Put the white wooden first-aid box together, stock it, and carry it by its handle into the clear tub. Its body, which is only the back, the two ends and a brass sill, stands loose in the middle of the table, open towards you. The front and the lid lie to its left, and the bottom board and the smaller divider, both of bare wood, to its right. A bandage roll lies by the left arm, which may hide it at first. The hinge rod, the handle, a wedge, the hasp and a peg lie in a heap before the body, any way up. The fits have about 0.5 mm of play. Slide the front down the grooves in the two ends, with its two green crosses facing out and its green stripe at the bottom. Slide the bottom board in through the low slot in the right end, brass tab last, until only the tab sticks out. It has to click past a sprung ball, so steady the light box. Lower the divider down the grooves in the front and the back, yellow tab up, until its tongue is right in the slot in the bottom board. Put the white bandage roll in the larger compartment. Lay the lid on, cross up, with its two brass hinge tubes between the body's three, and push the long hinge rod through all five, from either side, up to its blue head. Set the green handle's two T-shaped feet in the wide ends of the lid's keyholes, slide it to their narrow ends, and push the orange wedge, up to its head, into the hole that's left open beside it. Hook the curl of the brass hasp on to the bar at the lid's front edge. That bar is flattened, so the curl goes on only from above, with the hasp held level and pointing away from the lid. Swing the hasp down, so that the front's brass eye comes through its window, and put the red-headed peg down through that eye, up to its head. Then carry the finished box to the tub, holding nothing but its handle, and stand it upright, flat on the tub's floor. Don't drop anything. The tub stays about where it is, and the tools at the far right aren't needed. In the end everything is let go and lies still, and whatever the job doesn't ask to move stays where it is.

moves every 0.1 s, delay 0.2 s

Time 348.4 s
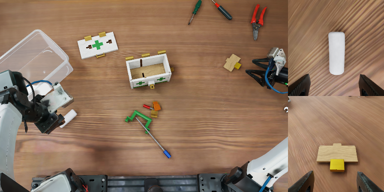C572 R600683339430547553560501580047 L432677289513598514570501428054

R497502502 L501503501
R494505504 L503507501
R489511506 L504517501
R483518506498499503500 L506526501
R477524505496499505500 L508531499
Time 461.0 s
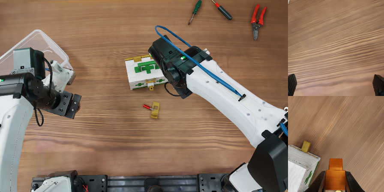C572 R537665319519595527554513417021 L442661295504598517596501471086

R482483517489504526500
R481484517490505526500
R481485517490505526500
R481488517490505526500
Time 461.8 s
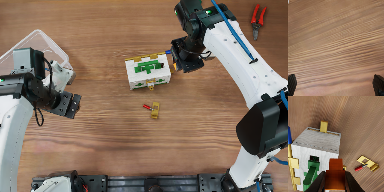C572 R531664329478598501534509406021 L442661295504598517596501471086

R481495517490506527500
R482497515492505524500
R483497512494505521500
R485493509496504516500
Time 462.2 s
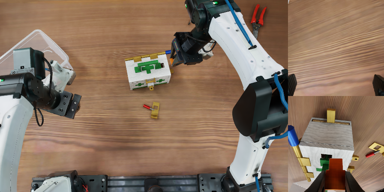C572 R527668333457590492526504403021 L442661295504598517596501471086

R486491507499503512500
R487492506500502509500
R488493506501501508500
R490495503500501506500
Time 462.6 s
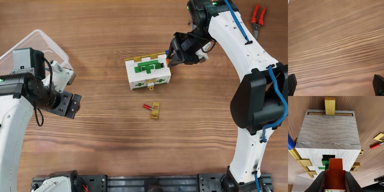C572 R524670334448585489523501403021 L442661295504598517596501471086

R490497502500501505500
R490499500500501504500
R490500498499500504500
R492498497499500504500
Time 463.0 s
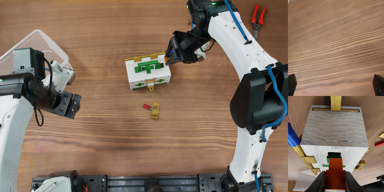C572 R523670335446584491522503402021 L442661295504598517596501471086

R492496498500500504500
R492496498500500504500
R492494498500500504500
R492492499500500503500
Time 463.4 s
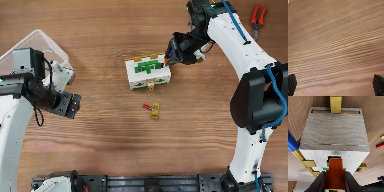C572 R523672335446584490521502402021 L442661295504598517596501471086

R492492499500500503500
R493492499500500503500
R495493500
R497494501
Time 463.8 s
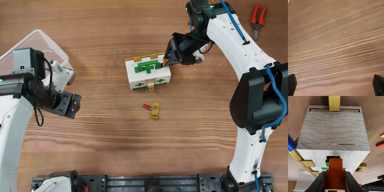C572 R522672334445583489521502402021 L442661295504598517596501471086

R499495502
R499495502
R500495502
R500495502
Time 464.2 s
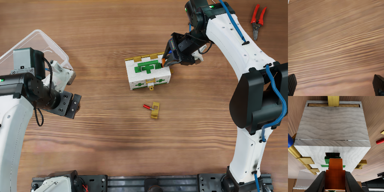C572 R521671334444582489521502402021 L442661295504598517596501471086

R500496502
R500497501
R500498501
R500498501
hold
